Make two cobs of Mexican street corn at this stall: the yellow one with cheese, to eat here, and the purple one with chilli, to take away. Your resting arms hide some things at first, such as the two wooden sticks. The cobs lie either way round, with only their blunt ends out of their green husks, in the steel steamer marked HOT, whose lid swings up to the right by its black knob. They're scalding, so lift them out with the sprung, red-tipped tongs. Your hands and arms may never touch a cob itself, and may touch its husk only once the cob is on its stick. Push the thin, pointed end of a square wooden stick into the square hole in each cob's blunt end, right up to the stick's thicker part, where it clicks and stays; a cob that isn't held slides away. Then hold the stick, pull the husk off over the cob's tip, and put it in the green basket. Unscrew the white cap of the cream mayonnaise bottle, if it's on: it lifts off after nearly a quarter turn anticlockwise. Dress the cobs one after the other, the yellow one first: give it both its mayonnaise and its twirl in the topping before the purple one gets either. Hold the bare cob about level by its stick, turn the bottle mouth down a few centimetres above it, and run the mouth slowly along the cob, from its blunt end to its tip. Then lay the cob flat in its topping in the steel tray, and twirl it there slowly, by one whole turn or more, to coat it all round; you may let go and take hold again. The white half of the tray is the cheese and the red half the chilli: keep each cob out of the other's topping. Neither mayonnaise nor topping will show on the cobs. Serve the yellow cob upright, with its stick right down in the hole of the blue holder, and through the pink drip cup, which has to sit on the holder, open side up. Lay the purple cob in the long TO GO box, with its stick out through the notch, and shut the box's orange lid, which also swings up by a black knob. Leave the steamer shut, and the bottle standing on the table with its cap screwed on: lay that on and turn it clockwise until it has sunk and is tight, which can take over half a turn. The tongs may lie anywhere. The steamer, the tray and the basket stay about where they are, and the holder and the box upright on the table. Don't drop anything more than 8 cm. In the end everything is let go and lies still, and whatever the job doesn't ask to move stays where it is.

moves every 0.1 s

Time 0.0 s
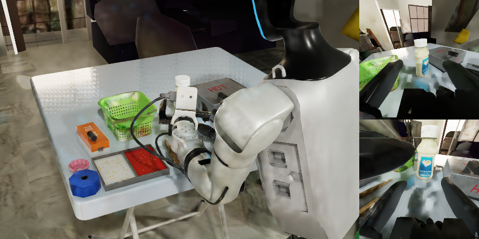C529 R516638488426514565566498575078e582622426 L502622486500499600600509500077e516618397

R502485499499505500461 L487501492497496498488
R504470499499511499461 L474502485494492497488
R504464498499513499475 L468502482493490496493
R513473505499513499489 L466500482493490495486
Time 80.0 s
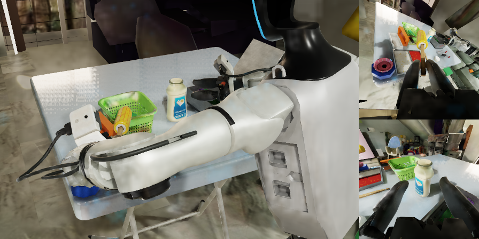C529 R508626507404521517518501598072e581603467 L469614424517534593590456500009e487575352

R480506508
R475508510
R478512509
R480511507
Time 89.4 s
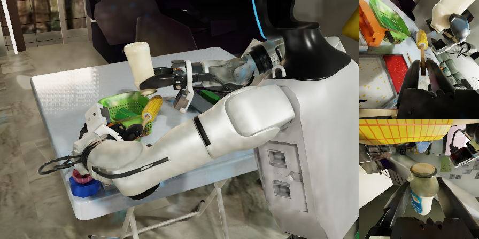C529 R477597468401504490509488401051e565581477 L478620447547519586566428479009e482594375

R504502512
R504503512
R504502513
R504502513
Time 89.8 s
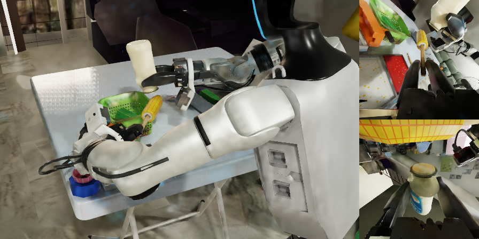C529 R478597471401503490509488401051e566581477 L478620447547519586566428479009e482594375

R504502513
R504503513
R504503513
R504503513
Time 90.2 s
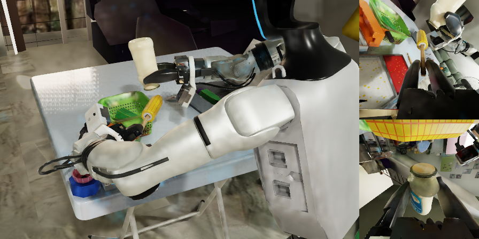C529 R479597474401503490510488401051e567581477 L478620447547519586566428479009e482594375

R504503513
R504503514
R504503514
R504503514
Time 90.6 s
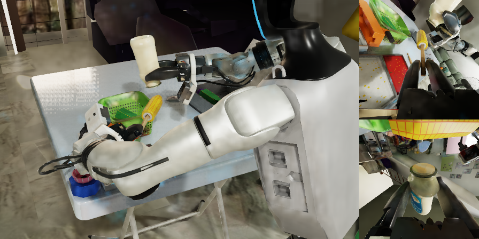C529 R479596478401503490510488401051e567580477 L478620447547519586566428479009e482594375

R504504513
R504504513
R505503514
R505503514
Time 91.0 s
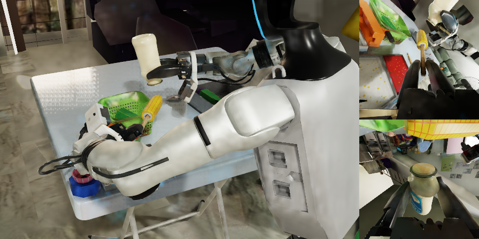C529 R480597481401503490510488401051e568580477 L478620447547519586566428479009e482594375

R505503514
R505495512
R506488511
R505489508
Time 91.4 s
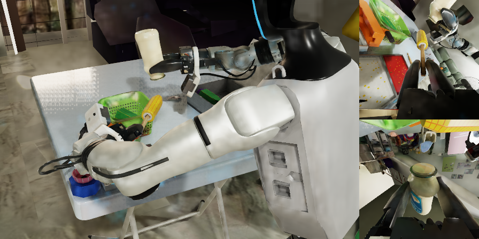C529 R482594486400504491508488401051e569579477 L478620447547519586566428479009e482594375

R504488503
R503490501
R503488502
R502490502
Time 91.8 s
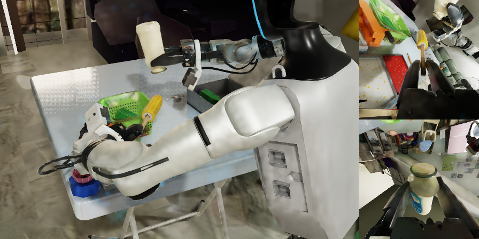C529 R482590486401504491509488401051e570576477 L478620447547519586566428479009e482594375

R503492502
R503492503
R503492502
R502492502
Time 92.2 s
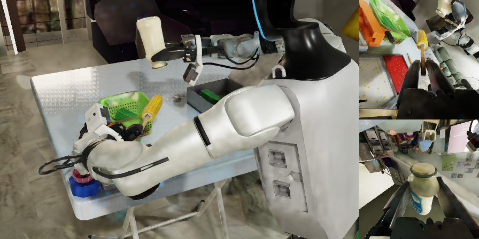C529 R483587486401504491509488401051e571575477 L478620447547519586566428479009e482594375

R502495502
R501498502
R501500502
R501500502
R501499502
R501499502
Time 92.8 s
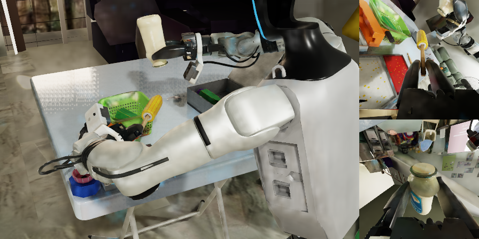C529 R483587486401504491509487401051e571574477 L478620447547518586566428479009e482594375

R501500502
hold
hold
hold
R500500500478501499490 L496496488499495494492
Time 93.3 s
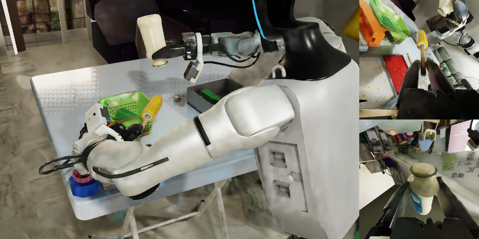C529 R483587486400504491508486401051e571574477 L478620447547518586566428479009e482594375

R500500500457502497490 L493493475498490487491
R500500500441502495490 L492492467498487483491
R500501499438501495490 L493492469499488482491
R500501498437500495490 L492497472500487482491
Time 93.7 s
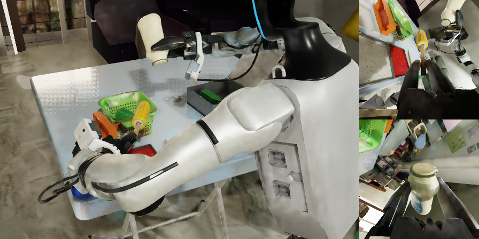C529 R483586487400504492503428430051e572574477 L475619436536514592554416492009e484592363

R501501499437501495490 L491502472499487482491
R500501497436500496490 L490509472499486482491
R499500495436499496490 L489513473498486483491e514512483
R499499496436499497490 L489521474499486482491e516519488
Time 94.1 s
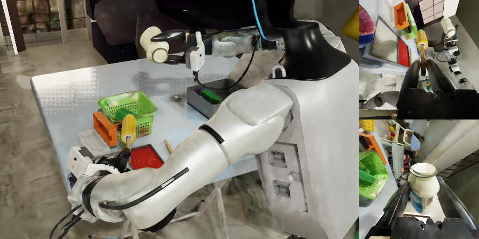C529 R483587487400505493496401488051e572576477 L473623428525510596537407500009e487593357

R500497496439500497490e501513499 L487525476498487484491
R500497496457500499490e501511499 L490520482498492490492
R499494495464499500490 L494521485497494493491
R498493495468499501490 L497523487497495494491
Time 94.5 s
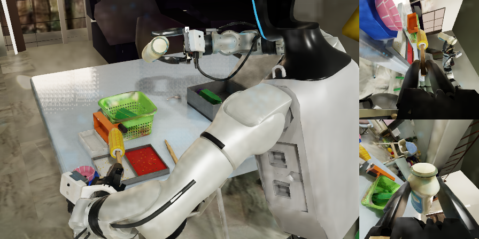C529 R484587488400505494493410543051e572579477 L469628422514506599523403503009e490598356

R499497495467499500490 L499526488496496493491e508516504
R499498495471499500490 L500524489496496494491e508515504
R499498495481498500490 L500516490497498496491
R499498495482498500490 L499512492497499499491
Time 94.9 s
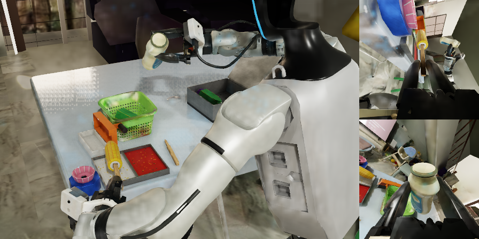C529 R483587488400505493492431572051e572580477 L468635420509507599516401505009e492603358

R500499495481499500490 L502513494
R500498495479499500490 L503514496
R499498494479499501490 L503515495
R500498497479499501490 L503515495
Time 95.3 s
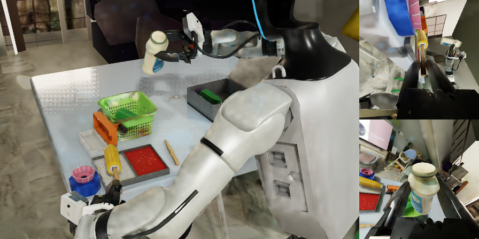C529 R483587488400505493492447584051e573580477 L468637420509507599516401505009e492604360

R500498496479499500490 L504516495
R499498495465499499490 L504513495
R499498495450500498490 L504509495
R500497496461500499490 L503506495
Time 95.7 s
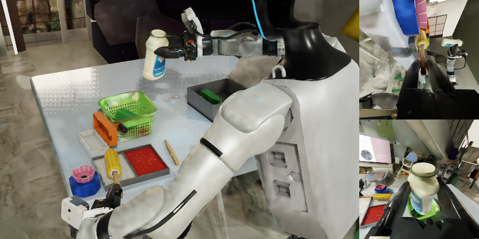C529 R484588488400505494493482598051e573580477 L468639420509507599516401505009e492605362

R499497495480499501490 L503505496
R499497495495498502490e500506499 L504506496
R499497497499499503490 L504506496
R499496497 L503505496
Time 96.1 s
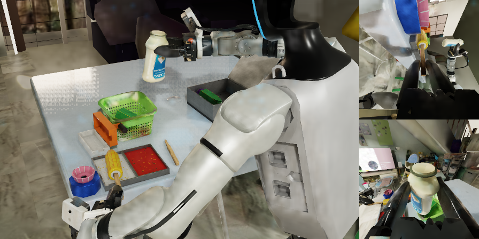C529 R483588487400505493493501600051e573582477 L468640419509508599516401506009e492605362

R500495498502499502490 L502503498
R500497498 L501503498
R500498498
hold
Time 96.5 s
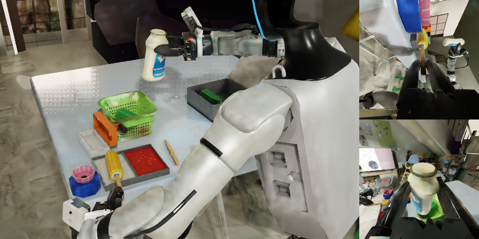C529 R483587487400504493492499600051e573582477 L469641419510508599516401507009e492605362

hold
hold
hold
hold
R507504508499507498490 L500500499498500508491
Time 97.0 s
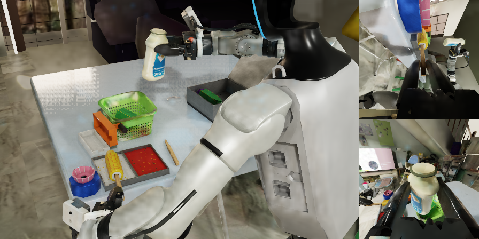C529 R484587487400504493493499600051e574582477 L469641419510509599516402507009e493604361

R514506517498514497490 L500500499495500515491
R518510524498520496490 L500500500493500522491
R517511525498521496490 L499499502493500523491
R516517524498521496490 L498499501493500524491
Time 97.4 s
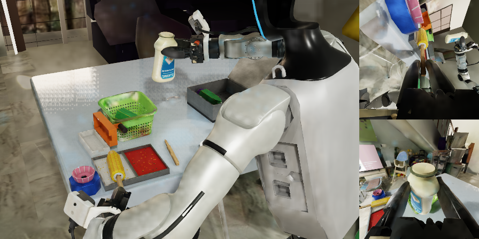C529 R489591493401508511511501599051e578581476 L470641418508516598535407512009e495603356

R515521525498521496490 L497499501493499524491
R514529524498520496490 L496499501493499524491
R512534523499520496490 L496499501493499523491
R508528516500514497490 L496499501495499518491
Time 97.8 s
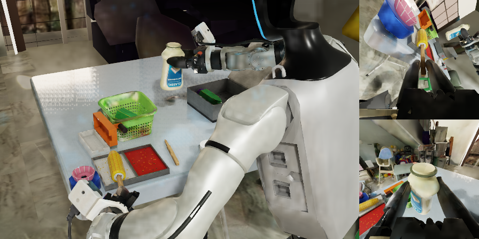C529 R494601501408514536537503593051e580584475 L470640418503525597560422518009e497601351

R507528515501513497490 L496499501495499516491
R507532517501513497490 L496499500495499516491
R506537515500513496490 L497499500495499516491
R505539516500512496490 L497499500495499517491
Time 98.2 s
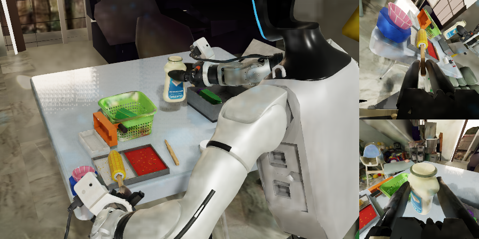C529 R495612506414517549550503587051e577590474 L470640418499530595572434521009e498600349

R505540515501512496490 L496499500494499518491
R504541514501511496490 L496500499494499517491
R505533511502508496490 L496500499494499519492
R504526507502505497490 L496500499493499522492
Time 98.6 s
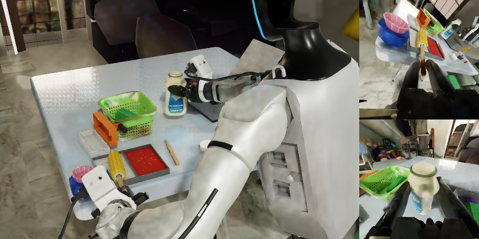C529 R495624510421519558560502580051e573597472 L470640418493534594584451525009e499599347

R504520503502502498490e496514492 L497500499492499524492
R502519501 L498500499492499525492
R502511501 L499500500493500524492
R501504502 L498500500492500524492
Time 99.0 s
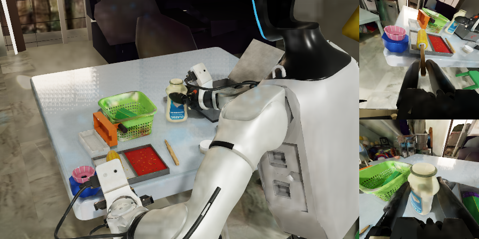C529 R496629510422519560561502579051e571601470 L470640418483538591593475527009e501599345

R501503500 L499500499492500524492
R500502499 L500500499492500524492
R500502498501499499524 L500500499493500524492
R500502498501499498524 L500501499493500524492
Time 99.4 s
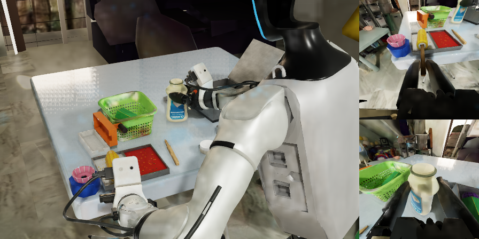C529 R496628511422518560561501579062e571601470 L469640418471540587596508528009e502598345

R500503498500499498520 L500501499493500524492
R501505498 L501500500493500524492
R512500491 L501500500492500524492
R523493483 L502501500492500523491
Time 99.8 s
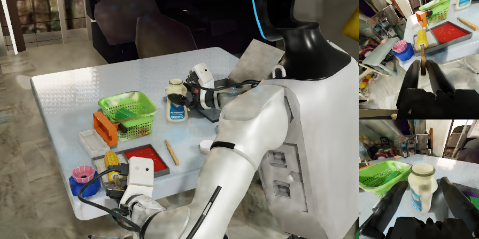C529 R499628510422519560561499579073e574600470 L469640418460537584589537526009e502599344

R529488476 L502501500492500523491
R526486472 L502501500493500523492
R521487479498496495500 L501501500493500524491
R517489487497492488500 L501501500492500524491
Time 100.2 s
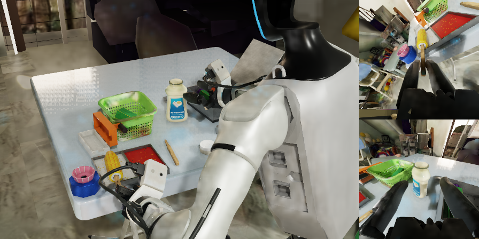C529 R508623503422523558559496581073e585593471 L469640418451532581576562521009e503601345

R516495493495491482500 L501501500492500524491
R515498492493490480500 L502501500492500524491
R516500492493490480500 L502501500492500523491
R517502493493490479500 L501501499492501523491
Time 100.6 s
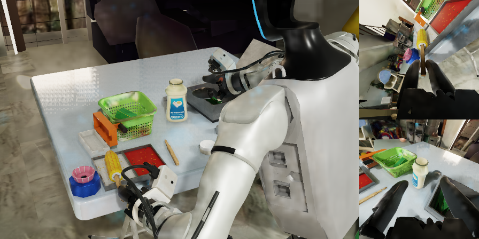C529 R513621501423543547546488588073e589580473 L470640419444524579556582515009e504603346

R517503493493491479500 L501501499492500524491
R518504494493491479500 L501502499492500524491
R520505494494491479500 L502502500493500524491
R521506496494491479500 L501501499492501524491
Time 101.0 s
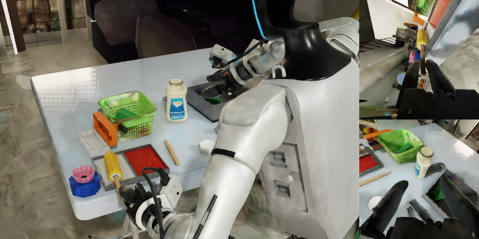C529 R518621498430563534531484594073e590573473 L469641418439514578531595507009e505606348

R521507497494492479500 L502501499492501524491
R522507498495492478500 L502501499492500523491
R523507499496492478500 L502501500493500523491
R524508499496492478500 L502501500492500523491
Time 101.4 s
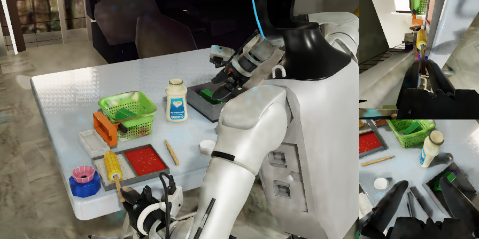C529 R524621497443579522515483597073e588570473 L469641418437503578503600499009e506609351

R524510498495492478500 L502501500492500524491
R524512498495492477500 L503501500492500524491
R523512499496493478500 L503501500493501522491
R521511500497494481500 L503501500494501519491
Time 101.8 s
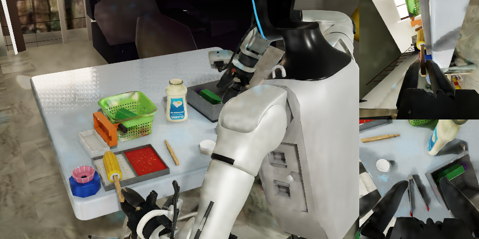C529 R530624495462592513499486599073e584570475 L469641418438492578477597491009e507611354

R518510501497496484500 L503501500495501516491
R515508501497497487500 L503501500497501510491
R513507501498497489500 L503501500498501504491
R512507501498497490500 L503501501
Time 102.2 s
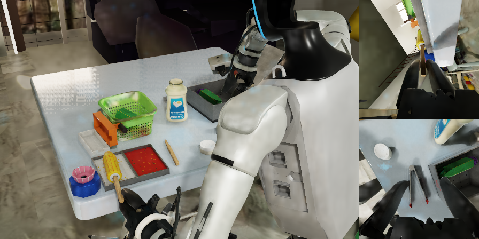C529 R534626494475596508491489599073e581570476 L469641418439488578466593488009e507613355

R511507500498497490500 L503501502
R509506500498498492500 L503501502
R507504501499499495500 L503501502
R504503502 L503501502
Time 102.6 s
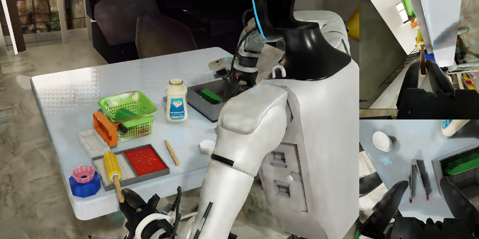C529 R537627494482598505487492599073e580570476 L469641418439488579465593487009e507613355

R501501502 L503501501
L502501500
hold
L501501500500500500526
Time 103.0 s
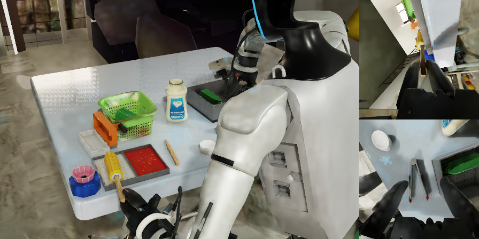C529 R537627494483598505487492599073e580570476 L470641418440489579466593487011e507612355

L501501500500500500526
L501500499497507501531
L499499499494514502515
L500500499492519503519
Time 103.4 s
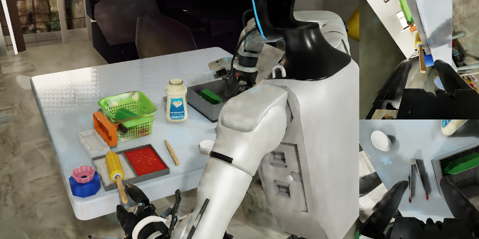C529 R537628495483598506487492599073e580570476 L470642417445492583465592485044e505611354

L501500501492520503513
L501502499491520502518
L500501498490520502512
L500501498500513484507
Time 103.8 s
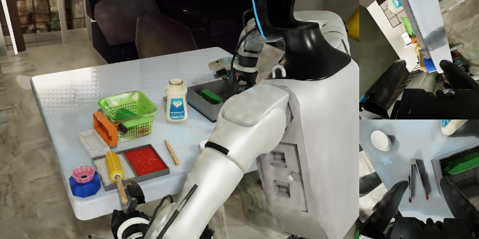C529 R537628495483598506487492599073e580570476 L470642417469502595459590485066e498604353

L499500499509505467500
L497499500515499453500
L494497499516497451500
L494496499516497450500
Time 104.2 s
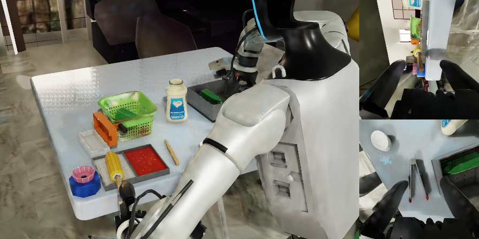C529 R537628495483598506487492599073e580570476 L471643417473504596508600499067e496603354

L494496498516497450500
L494495499517497449500
L494495499517497449500
L493494498517496450500
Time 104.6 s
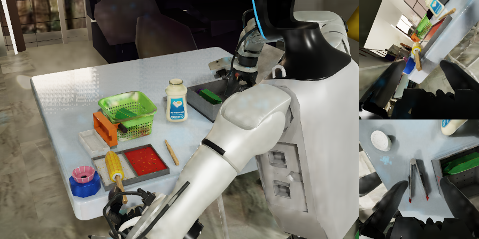C529 R537628495483598506487492599073e580570476 L472644418474504597564575514067e495605358

L492493498517496451500
L491492497517496451500
L489491497517495452500
L487492496517493452500
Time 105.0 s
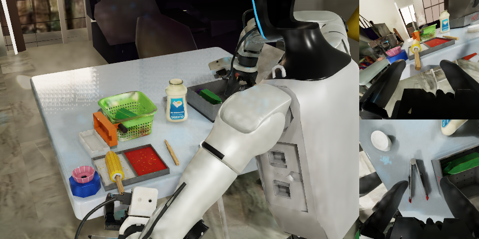C529 R537628495483598506487492599073e580570476 L473643418476504597595523522067e497609360

L488494496517493450500
L488497496515494450500
L490497498516495450500
L491497500516496450500
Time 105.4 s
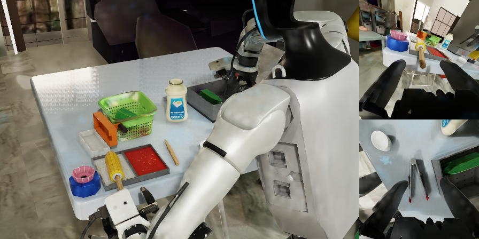C529 R537628495483598506487492599073e580570476 L472643417473503596591469526067e498607356

L492497500516496450500
L493497500516497450500e508496486
L494496501516497450500
L492493502512498468500
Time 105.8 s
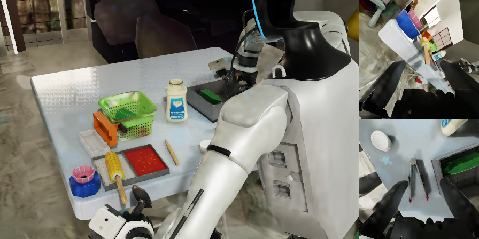C529 R537628495483598506487492599073e580570476 L472645416472505596554418520067e501605351

L491490504508499486500
L492493502503499497500
L493496500
L493497500
